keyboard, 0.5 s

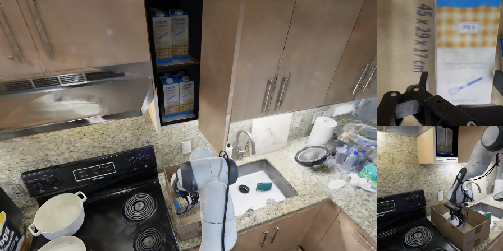R 2 1168 840, -10 99 -1, -39 -3 92, 86. Camera 1198, 0 57 82, 100 1 0

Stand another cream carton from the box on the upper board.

> a3 f24 s1 j1
